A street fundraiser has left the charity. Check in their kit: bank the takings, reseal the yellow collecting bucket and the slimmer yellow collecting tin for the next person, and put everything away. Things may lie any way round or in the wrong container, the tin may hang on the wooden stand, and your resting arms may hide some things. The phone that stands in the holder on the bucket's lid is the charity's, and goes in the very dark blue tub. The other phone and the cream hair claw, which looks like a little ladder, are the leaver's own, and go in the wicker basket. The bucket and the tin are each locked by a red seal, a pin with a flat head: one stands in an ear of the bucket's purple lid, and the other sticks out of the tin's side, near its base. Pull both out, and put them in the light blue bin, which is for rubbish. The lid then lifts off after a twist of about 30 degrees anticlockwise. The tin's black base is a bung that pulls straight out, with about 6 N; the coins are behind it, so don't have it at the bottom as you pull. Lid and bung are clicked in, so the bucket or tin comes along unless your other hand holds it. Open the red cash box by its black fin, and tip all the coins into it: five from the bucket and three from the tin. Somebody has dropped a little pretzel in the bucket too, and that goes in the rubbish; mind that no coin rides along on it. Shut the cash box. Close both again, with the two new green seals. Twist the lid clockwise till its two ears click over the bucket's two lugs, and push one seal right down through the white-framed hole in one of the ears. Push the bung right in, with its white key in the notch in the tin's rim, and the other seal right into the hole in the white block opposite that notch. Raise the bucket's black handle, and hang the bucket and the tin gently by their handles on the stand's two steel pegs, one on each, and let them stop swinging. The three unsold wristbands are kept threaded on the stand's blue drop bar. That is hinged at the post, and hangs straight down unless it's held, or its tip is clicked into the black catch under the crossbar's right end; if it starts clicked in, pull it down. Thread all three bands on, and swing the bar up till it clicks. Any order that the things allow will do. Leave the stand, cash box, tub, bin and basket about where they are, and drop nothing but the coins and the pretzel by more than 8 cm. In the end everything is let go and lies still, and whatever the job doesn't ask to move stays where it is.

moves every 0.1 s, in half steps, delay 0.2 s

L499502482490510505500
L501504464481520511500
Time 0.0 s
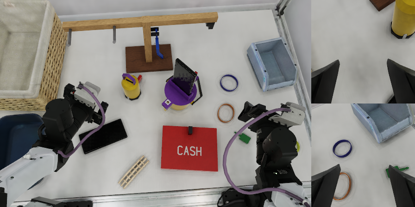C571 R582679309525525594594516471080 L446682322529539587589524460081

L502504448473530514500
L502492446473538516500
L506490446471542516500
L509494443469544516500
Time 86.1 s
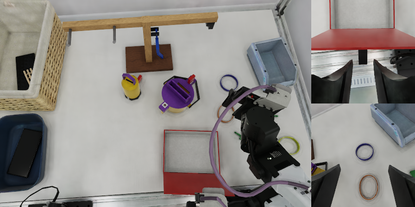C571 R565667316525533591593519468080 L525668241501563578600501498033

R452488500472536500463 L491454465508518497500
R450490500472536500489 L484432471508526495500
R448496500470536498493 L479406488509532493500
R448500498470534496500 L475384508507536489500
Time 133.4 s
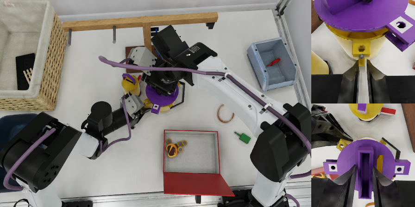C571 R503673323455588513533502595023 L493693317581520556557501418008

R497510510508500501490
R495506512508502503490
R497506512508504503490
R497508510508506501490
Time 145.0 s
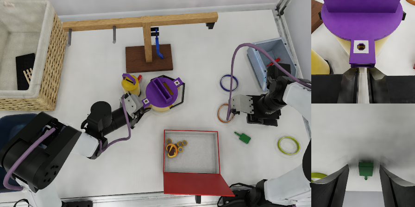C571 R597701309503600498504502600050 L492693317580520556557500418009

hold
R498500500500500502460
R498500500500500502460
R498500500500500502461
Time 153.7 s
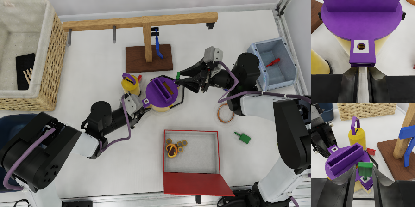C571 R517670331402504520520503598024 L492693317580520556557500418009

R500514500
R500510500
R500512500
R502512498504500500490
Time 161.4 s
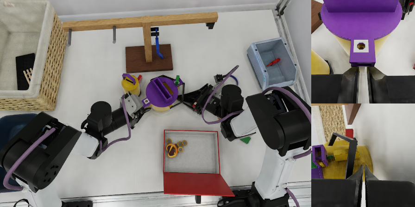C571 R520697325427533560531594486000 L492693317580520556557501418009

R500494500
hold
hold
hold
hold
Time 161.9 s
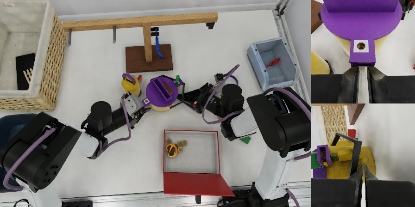C571 R519696325427532560531594487000 L492693317580520556557501418009

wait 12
R507484507509496489500
R513464513520492480500
R517448517530490470500
R516438523539488465500
R514444521541486461500
R511452517539488459500
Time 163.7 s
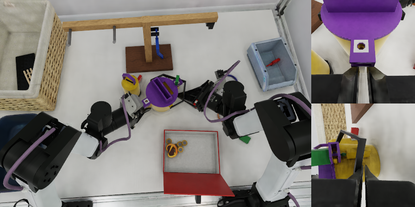C571 R520691326427533560538593495000 L492693317580520556557501418009

R507456511540488457500
R504456506538490455500
R496458502540490455500
R490458499540490455500
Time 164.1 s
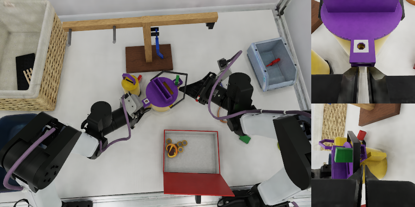C571 R521682327428533561551585515000 L492693317580520556557501418009

R488462495540490455500
R486466495538492455500
R485468493538492455500
R483468493540492455500
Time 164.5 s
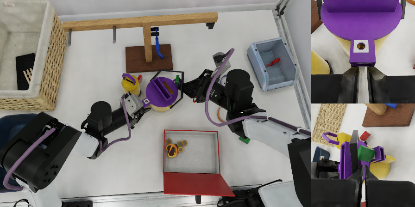C571 R519675325429533562563570534000 L492693317580520556557501418009

R481472490540492455500
R479474490542494455500
R477476488540494457500
R477478490540496457500
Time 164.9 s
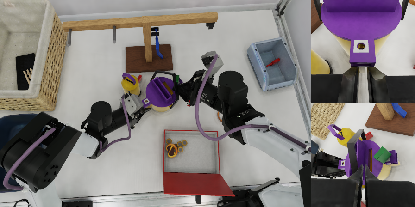C571 R514670322431535563571550550000 L492693317580520556557501418009

R490486499531500468500
R501490508520502478500
R525490508513506485500
R538488503509506491500
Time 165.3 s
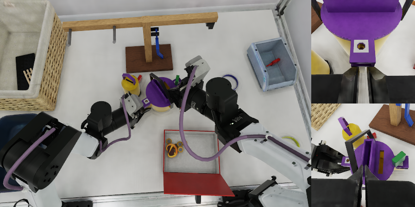C571 R509668318432535564573530561000 L492693317580520556557501418009

R542482499507506493500
R545490496505506492500
R543508493501506492500
R537522489497504490500
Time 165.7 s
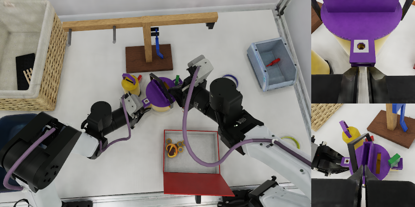C571 R511663318433532566574526562000 L492693317580520556557501418008

R533526489495502490500
R529520488497500492500
R529516488497500492500
R525516490496500494500
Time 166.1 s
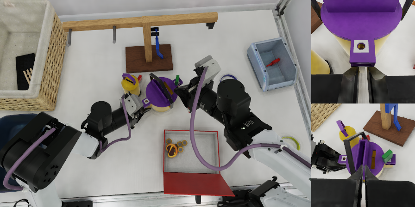C571 R515662317434533568575525561000 L492693317580520556557501418008

R521518492496500494500
R516520495496500494500
R514524495497502492500
R512522497497502492500
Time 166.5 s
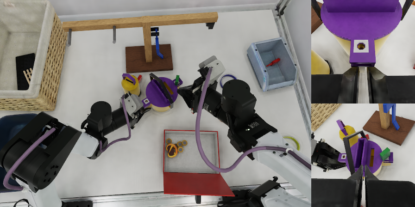C571 R517661317434532567575525561000 L492693317580520556557501418008

R512520497499502492500
R514520499498502494500
R512518499498502494500
R508512499
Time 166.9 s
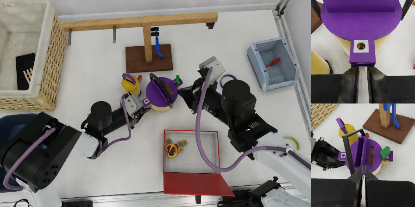C571 R518662316434534567575525562000 L492693317580520556557501418008

R504504500
hold
hold
hold
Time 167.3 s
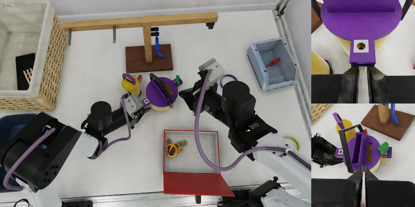C571 R519664316435536567575524561000 L492693317580520556557501418008

L491472489500496506493
L482444478499494510493
L458422448498488522493
L444408427504482530493
L446392417511478533493
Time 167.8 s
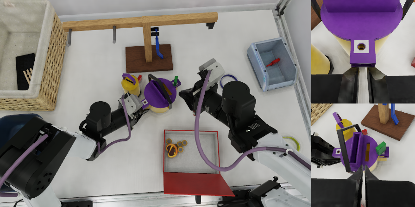C571 R519664316435536567575523561000 L490692315578526557559500420009

L452378422522476532493
L459368431528472528493
L457366434530466524493
L457368440528458520493
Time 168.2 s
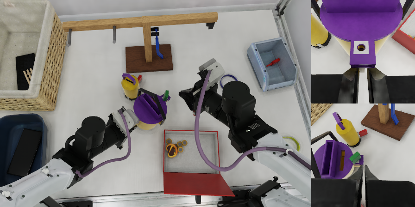C571 R519664316435536567575523561000 L481683297565544561565508424009

L456364448529450514493
L458356477532440501493
L460348503539434485493
L453360536543428469493
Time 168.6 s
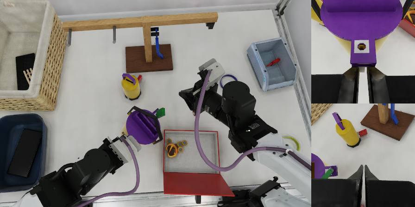C571 R519664316435536567576523561000 L475674280549554569566528431009

L447374556543426461493
L447392580542430451493
L452400592541436445493
L467408586539450443493
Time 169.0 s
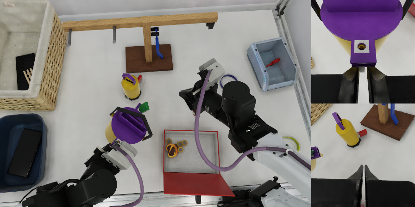C571 R519664316435536567576523561000 L466667279527548583577540451009

L473422588539458443493
L481430591539466445493
L480432601539468443493
L483434607541474445493
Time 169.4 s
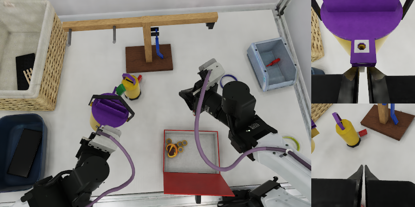C571 R519664316435536567576523561000 L456667288509542590589538474009

L491434608542480447493
L495432610544484449493
L495426614546486452493
L495422618550488452493
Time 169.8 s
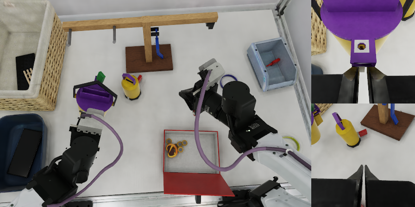C571 R519664316435536567576523561000 L447673297496541591595530491009

L495418616552488454493
L506408599553494460493
L511400593553496462493
L511394591555496464493
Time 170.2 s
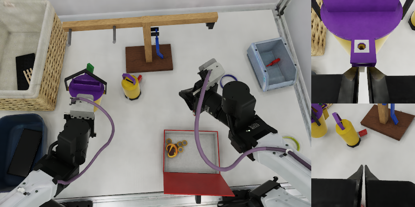C571 R519664316435536567576523561000 L440680307490543590598522501009

L507396591555494466493
L505396589553494468493
L509388585555496470493
L516376580557498470493
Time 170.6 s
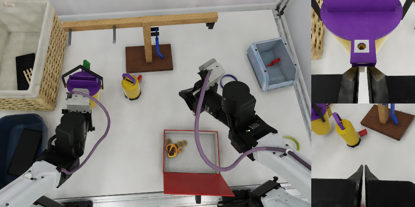C571 R519664316435536567576523561000 L438683312489543590598517504009

L520370574556498472493
L522368570556498474493
L521370568554498476493
L521370568554498478493
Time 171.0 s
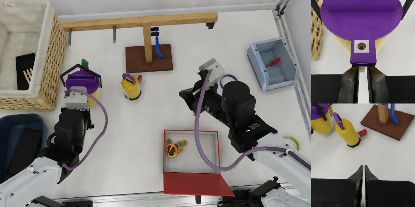C571 R519664316435536567576523561000 L437685313489543590599515505009

L521370568554498478493
L516378570554498478493
L509394563548496480493
L502418552539496483493
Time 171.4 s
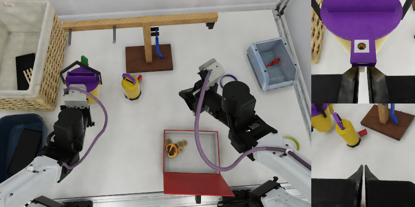C571 R519664316435536567576523561000 L438681316490539591599512506009

L498440544531496486493
L501450542527498488493
L503452536527500488493
L505448533527500490493
